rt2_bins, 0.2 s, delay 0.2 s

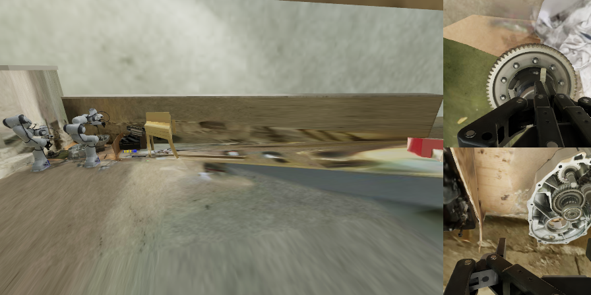R 352 -363 418, 51 -1 -86, 1 100 -1, 88. L 285 356 151, -3 6 -100, -7 100 6, 5. Camera -2819 -1555 1229, 92 -17 -36, -19 -98 0

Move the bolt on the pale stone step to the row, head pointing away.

0 128 128 128 128 128 128 0 116 88 124 130 130 121 254
